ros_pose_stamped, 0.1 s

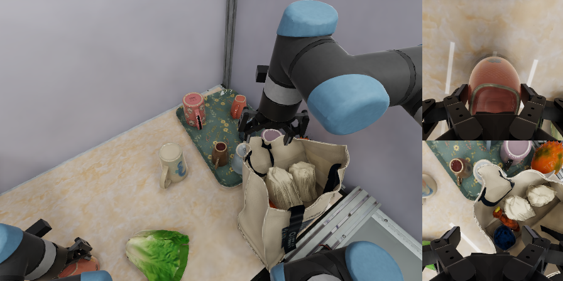R 335 -302 308, 1 1 -100, -65 -76 -1, 85. L 433 247 72, 0 0 -100, 22 -98 0, 71. Camera 150 1 757, 48 -35 -81, -60 -80 0
right_pose: {position: {x: 0.3350, y: -0.3016, z: 0.3084}, orientation: {x: -0.938, y: 0.345, z: 0.000, w: 0.007}}
right_gripper: {position: 0.0849}
left_pose: {position: {x: 0.4327, y: 0.2465, z: 0.0717}, orientation: {x: -0.994, y: -0.110, z: -0.002, w: 0.000}}
left_gripper: {position: 0.0711}

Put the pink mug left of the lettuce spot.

right_pose: {position: {x: 0.3367, y: -0.3028, z: 0.3072}, orientation: {x: -0.938, y: 0.345, z: 0.000, w: 0.007}}
right_gripper: {position: 0.0843}
left_pose: {position: {x: 0.4328, y: 0.2467, z: 0.0721}, orientation: {x: -0.994, y: -0.110, z: -0.002, w: 0.001}}
left_gripper: {position: 0.0365}
